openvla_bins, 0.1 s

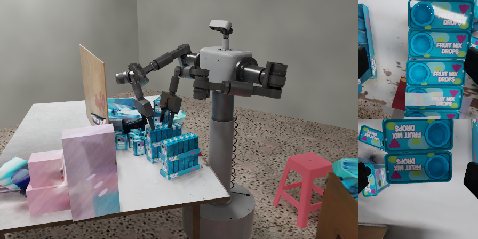R -177 34 1921, 24 86 46, 49 30 -82, 94. L -81 19 1939, -22 95 22, -52 -30 80, 94. Camera 922, 0 -94 -34

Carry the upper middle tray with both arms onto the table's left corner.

128 128 128 128 128 128 253 127 128 129 127 128 127 255
